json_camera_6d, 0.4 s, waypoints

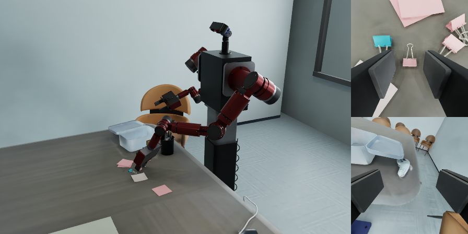R -121 -71 2383, -87 47 -16, -43 -55 71, 78. L -190 266 1794, -42 72 55, 52 -30 80, 38. Camera 890, 0 -94 -34
{"right": {"position": [-0.121, -0.071, 2.383], "rotation": [-0.243, -0.691, -0.681, -0.429, -0.552, 0.714], "gripper": 0.078}, "left": {"position": [-0.190, 0.266, 1.794], "rotation": [-0.740, -0.622, 0.255, 0.525, -0.297, 0.798], "gripper": 0.038}}

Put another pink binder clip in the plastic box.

{"right": {"position": [-0.121, -0.071, 2.383], "rotation": [-0.243, -0.691, -0.681, -0.429, -0.552, 0.714], "gripper": 0.078}, "left": {"position": [-0.194, 0.270, 1.799], "rotation": [-0.740, -0.622, 0.254, 0.524, -0.298, 0.798], "gripper": 0.000}}
